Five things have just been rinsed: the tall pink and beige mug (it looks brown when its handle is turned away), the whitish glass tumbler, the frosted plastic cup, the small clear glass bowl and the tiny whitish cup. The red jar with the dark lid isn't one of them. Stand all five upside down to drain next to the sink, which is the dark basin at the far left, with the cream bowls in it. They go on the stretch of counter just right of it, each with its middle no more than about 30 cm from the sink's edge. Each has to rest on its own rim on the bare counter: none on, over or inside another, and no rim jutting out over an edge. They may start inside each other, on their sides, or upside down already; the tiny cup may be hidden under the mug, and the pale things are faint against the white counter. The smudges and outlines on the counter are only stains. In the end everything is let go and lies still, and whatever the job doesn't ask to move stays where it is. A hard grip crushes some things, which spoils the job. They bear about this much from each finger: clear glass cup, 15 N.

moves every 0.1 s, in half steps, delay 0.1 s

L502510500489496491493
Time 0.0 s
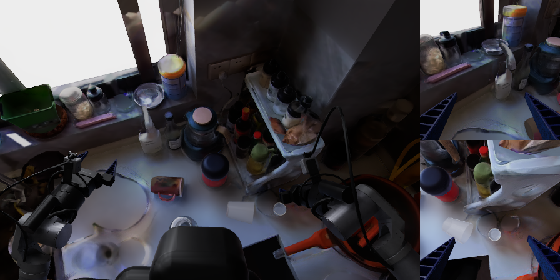C562 R572718326485583554597503523104e614658234 L415719352528530591596499471103e387723230

L504520500480492482493
L506528501472490474500
L508536501465488471500
L510536503461488467500
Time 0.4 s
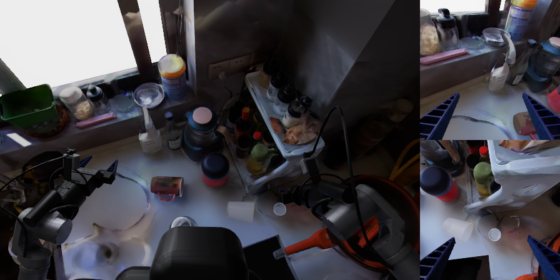C562 R572718326485583554597503523104e614658234 L416726352528543586595477481097e386722236

L512538501459488465500
L510540501459486467500
L512542501457486468500
L516540501457484468500
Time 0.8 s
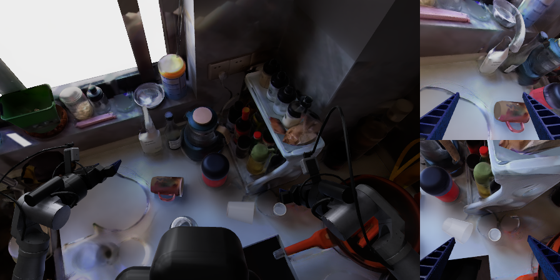C562 R572718326485583554597503523104e614658234 L419734352533560573587450502097e384720246

L516540501457484470500
L520542498457484472500
L520542496455482472500
L526542496455482470500
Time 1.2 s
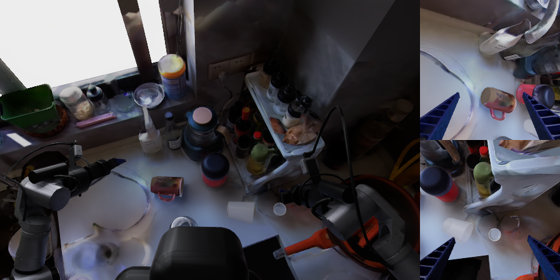C562 R572718326485583554597503523104e614658234 L422743351540573556572438531097e385718256

L528542496455482470500
L532542493455480472500
L532542493455478472500
L536544493455478472500
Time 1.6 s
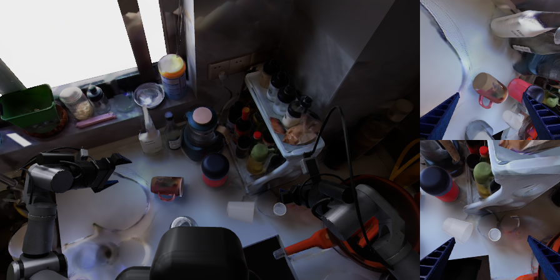C562 R572718326485583554597503523104e614658234 L428752349549579537552439560097e388718265

L538544493455478472500
L539542492458476474500
L539542492458476474500e516502523
L539542491458476474500e516500521
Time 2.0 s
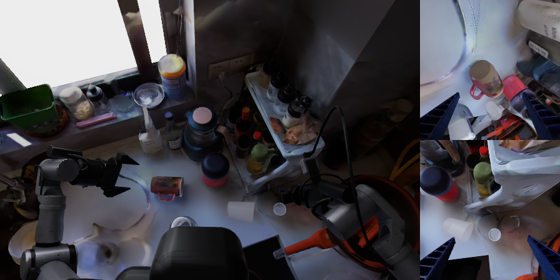C562 R572718326485583554597503523104e614658234 L437761348560577522528454584097e393720271

L531542491460476475500
L532534493468480477500
L526528494472482482500
L514514497485490491500
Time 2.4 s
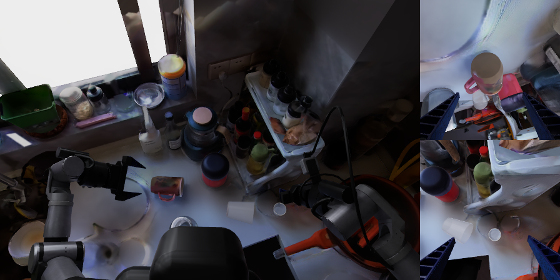C562 R572718326485583554597503523104e614658234 L442768346569571513508474596097e396721273

L506504499
hold
hold
L504506500502500498500
L506512497506500497500
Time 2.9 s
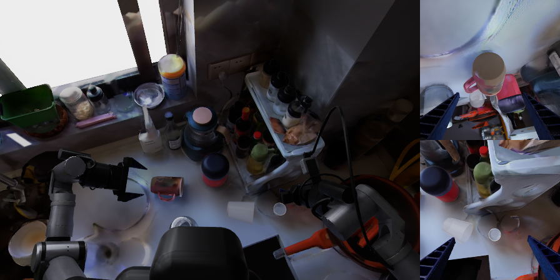C562 R572718326485583554597503523104e614658234 L443769346570570513507475597097e397722273

L505518493508500499500
L508518495508500499500
L514522499506500499500
L518526500
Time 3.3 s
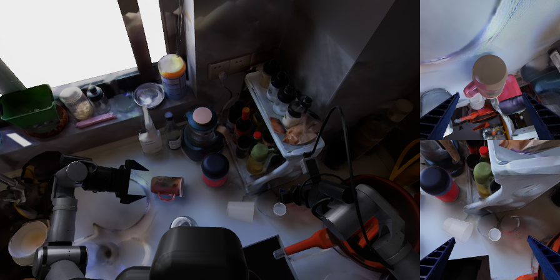C562 R572718326485583554597503523104e614658234 L445772346570569517506470595097e399724271

L526532504502500500500
L533538505
L537540507500500500490
L539536509500500502490
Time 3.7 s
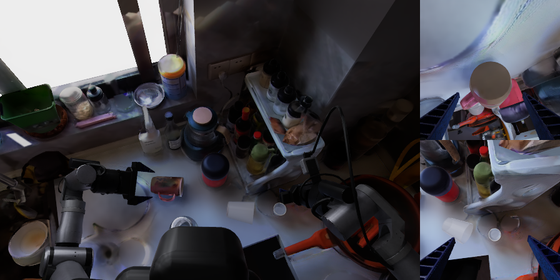C562 R572718326485583554597503523104e614658234 L451779347570569518505470595093e402727271

L531528507500500502494
L522520504
L510512503
L504504502
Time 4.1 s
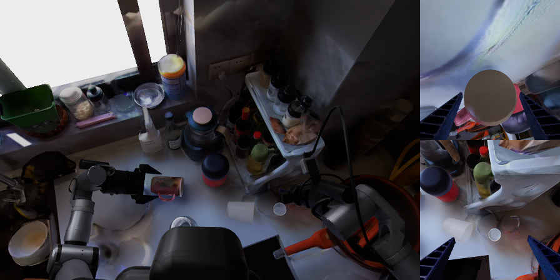C562 R572718326485583554597503523104e614658234 L456784348570569518505470595088e405728272

hold
hold
hold
L500502500502502500469
L500502500502502500469
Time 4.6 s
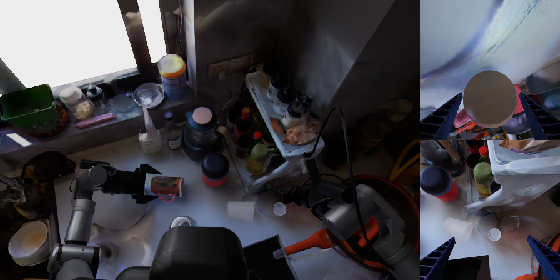C562 R572718326485583554597503523104e614658234 L456784348570569518506469595076e406728272

L500500500500500500481
L500500500500500500483
L500500500500500500483
L500500500500500500483
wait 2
R502528504498498498486 L498482500500500504490
R505556506498498496486 L494464499503502508490
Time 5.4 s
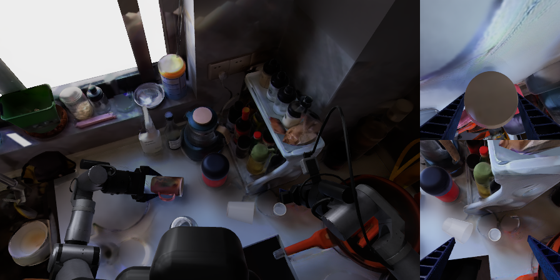C562 R572719326485583554597502524098e614658235 L456783348569570518506470595074e405728272

R508588501493496495480 L480450502508504519490
R506606499491494493487 L470450503511504529490
R509618491491494493493 L452454502515508539490
R509620485492494495500 L436460500516510547490
